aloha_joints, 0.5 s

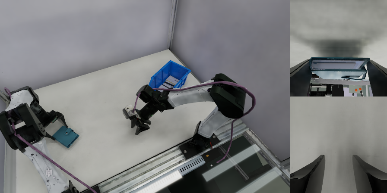R joints 39 82 41 -13 -43 -42, 183 -32 75, -9 80 -59, 100 10 -2, 41. L joints 7 137 112 -83 8 -25, 360 317 32, -27 -18 -95, 55 -83 0, 79. Camera -178 82 815, 56 -26 -79, -43 -90 0
[0.120, 2.382, 1.950, -1.457, 0.144, -0.429, 0.89, 0.676, 1.438, 0.714, -0.224, -0.756, -0.728, 0.46]

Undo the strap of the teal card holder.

[-0.118, 2.246, 1.709, -1.340, 0.164, -0.512, 0.73, 0.676, 1.438, 0.714, -0.224, -0.756, -0.728, 0.46]
